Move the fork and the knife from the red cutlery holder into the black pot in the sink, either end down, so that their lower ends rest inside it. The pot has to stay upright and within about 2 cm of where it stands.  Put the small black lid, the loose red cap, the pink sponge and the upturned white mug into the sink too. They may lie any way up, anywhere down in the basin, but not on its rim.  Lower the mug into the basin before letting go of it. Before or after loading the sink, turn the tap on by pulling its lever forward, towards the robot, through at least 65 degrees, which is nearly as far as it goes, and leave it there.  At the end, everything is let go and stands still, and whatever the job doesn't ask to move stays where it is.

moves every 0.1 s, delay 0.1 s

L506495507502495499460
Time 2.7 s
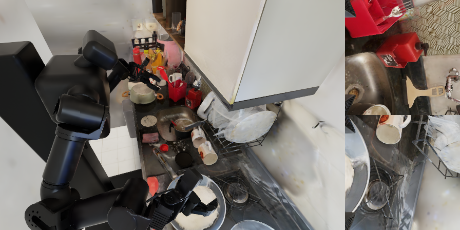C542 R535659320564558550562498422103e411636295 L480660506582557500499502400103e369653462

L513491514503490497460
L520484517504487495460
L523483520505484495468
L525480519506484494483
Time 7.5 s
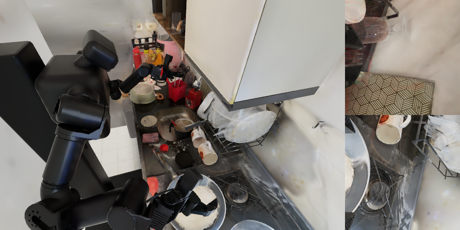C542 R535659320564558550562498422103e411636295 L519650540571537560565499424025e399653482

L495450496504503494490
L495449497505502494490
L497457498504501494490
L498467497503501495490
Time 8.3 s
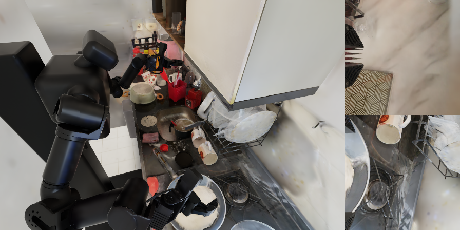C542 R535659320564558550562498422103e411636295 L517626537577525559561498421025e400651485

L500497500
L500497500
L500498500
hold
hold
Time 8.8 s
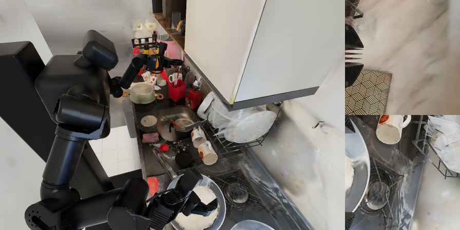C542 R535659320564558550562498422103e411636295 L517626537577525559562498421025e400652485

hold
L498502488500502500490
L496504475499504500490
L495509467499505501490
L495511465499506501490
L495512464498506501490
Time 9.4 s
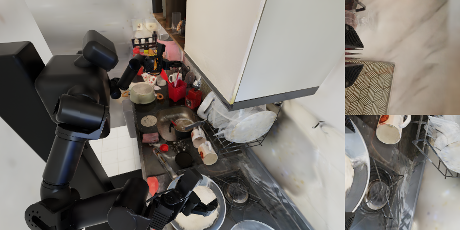C542 R535659320564558550562498422103e411636295 L515626528580524555557498418025e397653482

L495512464498505501490
L495511464499505501490
L495510465499506501490e483500496
L495511466499505501490e483499499
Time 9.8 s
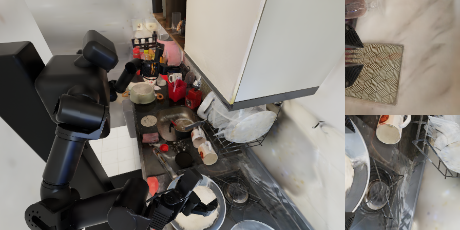C542 R535659320564558550562498422103e411636295 L513629513584526548551497414025e391654478

L497512466499505502490
L499514464499506502490
L500513465499506501490
L502515465499506500490
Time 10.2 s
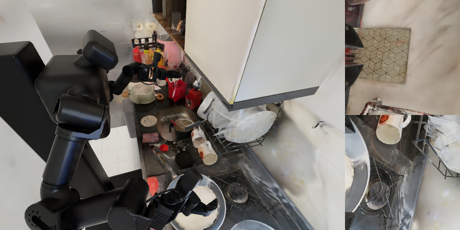C542 R535659320564558550562498422103e411636295 L513632500587527542545496411025e386654477

L504515466499506500490e488497502
L506518465499506501490e492498504
L507519468500506501490
L509520469500506501490
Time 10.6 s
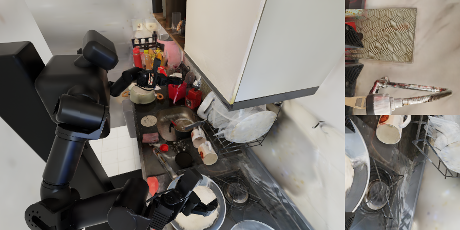C542 R535659320564558550562498422103e411636295 L515637487590526535537495407025e383654477

L511520469500506501490
L513520470499506501490
L515518471499506500490
L516518473500505500490
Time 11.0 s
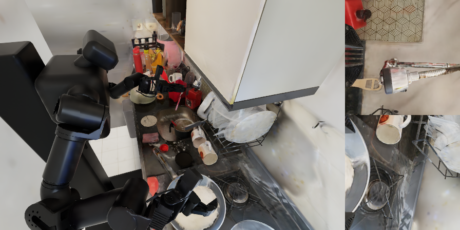C542 R535659320564558550562498422103e411636295 L520644475592526528530495405025e383654477

L516519473500505500490
L517518473500506499490
L517519473500506499490
L516521474500505500490
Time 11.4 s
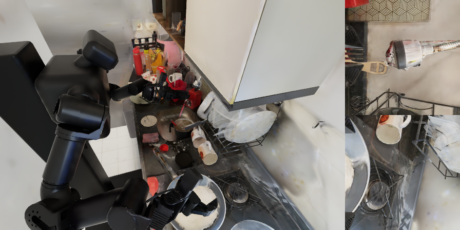C542 R535659320564558550562498422103e411636295 L527651464595525521523495403025e387655476

L515523475500505501490
L512526479500504501490
L509529482501503501490
L505534486501502503490
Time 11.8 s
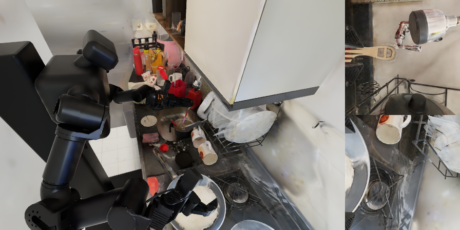C542 R535659320564558550562498422103e411636295 L532660456596525515517495402025e390655474

L502536490501502504490
L499536494501501504490
L496535497502500504490
L496523497
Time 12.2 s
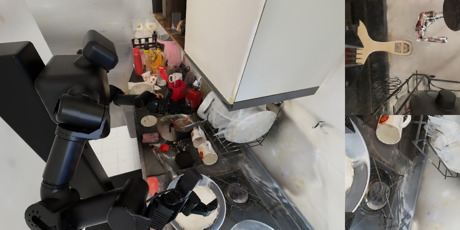C542 R535659320564558550562498422103e411636295 L533673453595529514516498401025e391656472

L496521497
L497521497500500502490
L496524497501500504490e501499503
L497516497e502499505
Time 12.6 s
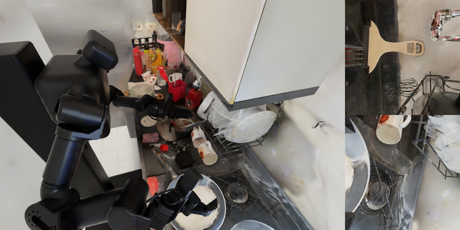C542 R535659320564558550562498422103e411636295 L532682453594532515516499401025e390656472

L498512499
L498511499
L497511498
L497509498
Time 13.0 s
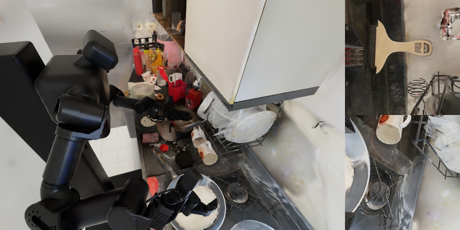C542 R535659320564558550562498422103e411636295 L531686453593532515516500401025e390656472

L497509497
L497509497
L497509497
L497509498e501499504
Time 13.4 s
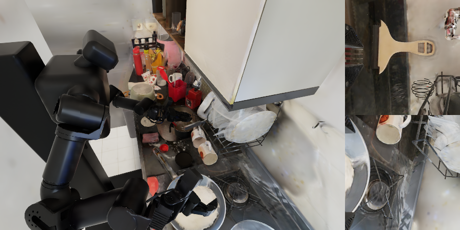C542 R535659320564558550562498422103e411636295 L531688453593532515516500401025e390656472

L498506498e501499505
L499503499
hold
L500501499
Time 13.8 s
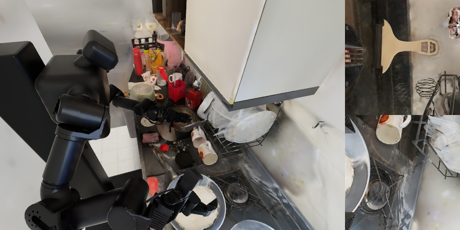C542 R535659320564558550562498422103e411636295 L530690452593533515516500401025e390656473

L500501499
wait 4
L500500500500500501522
L499500500500500501522
L489491498500501500518
L478484496500501501507
L471488493499502504540
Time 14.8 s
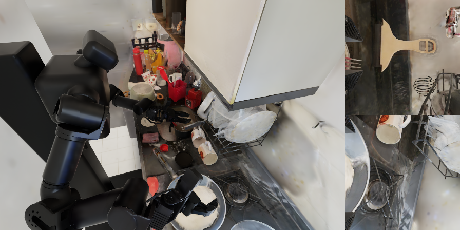C542 R535659320564558550562498422103e411636295 L528687451593533514515500401044e388655475

L469491491498504506540
L467496490498505509540
L467498488497507511524
L468499487496508512513
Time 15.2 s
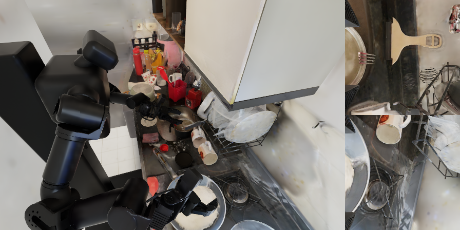C542 R535659320564558550562498422103e411636295 L515684447590543507509498400087e380652479

L469499488497507512505e487495504
L469499488498507511500e489497500
L469499487498507511500
L469500488499507510500
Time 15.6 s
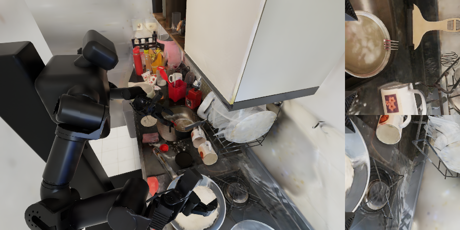C542 R535659320564558550562498422103e411636295 L502685441581558495498494400097e376650482

L470500488500507509500
L469503487501506510500
L470502487501506510500e498504488
L471502485502506509500
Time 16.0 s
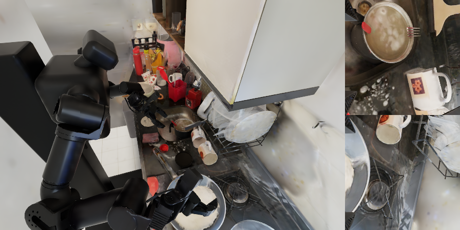C542 R535659320564558550562498422103e411636295 L489686435570570488489493401097e375650481

L472502486503506508500
L470503484503506508500
L472503486503506507500
L483502490501504504500e503499505
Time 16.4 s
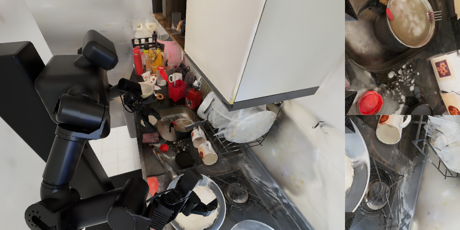C542 R535659320564558550562498422103e411636295 L479688430561578486483496402097e375652475

L486502493502503503500e505498510
L483505494504504504500
L484504491503504504500
L488502493502503503500e506500505
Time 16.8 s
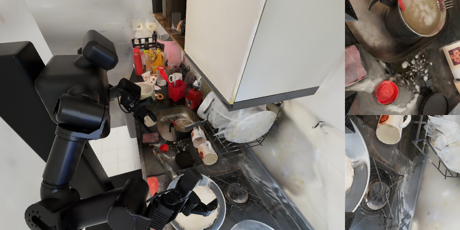C542 R535659320564558550562498422103e411636295 L471689426555583486477498403097e376653476

L489502494501502503500e507498514
L491503498502502502500
L493502497502502502500
L493502497502502502500e507497513
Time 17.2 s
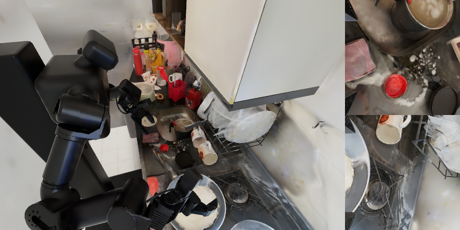C542 R535659320564558550562498422103e411636295 L466690424551585486475499403097e378652478

L495501496e509495520
L494502500502503501500
L494502498501503501500
L496501498501502501500
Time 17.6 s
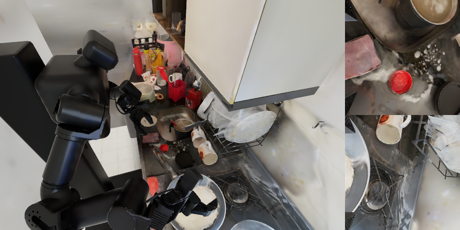C542 R535659320564558550562498422103e411636295 L464690422549586486473499404097e380651482

L496501499e507496512
Le507496513
L499501502
hold
